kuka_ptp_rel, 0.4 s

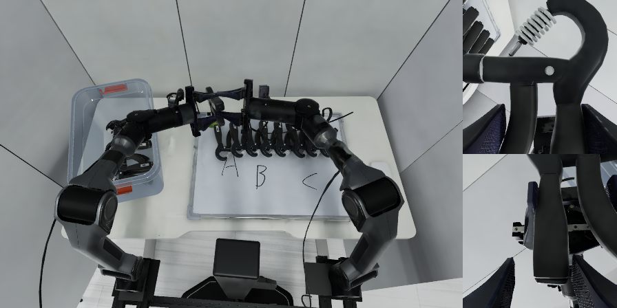R joints 26 107 -89 92 53 23, 386 53 359, 21 97 -10, -58 5 -82, 46. L joints -7 98 -70 -92 50 -12, 421 75 304, 48 -85 -23, 55 9 83, 58. Camera -89 6 961, 47 2 -88, 3 -100 -1

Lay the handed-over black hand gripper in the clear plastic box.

R: PTP_REL {A1 -0.12, A2 -0.08, A3 0.02, A4 -0.08, A5 0.10, A6 0.08}
L: PTP_REL {A1 0.21, A2 0.19, A3 0.11, A4 -0.12, A5 0.25, A6 0.33}
L: GRIP(16.8)
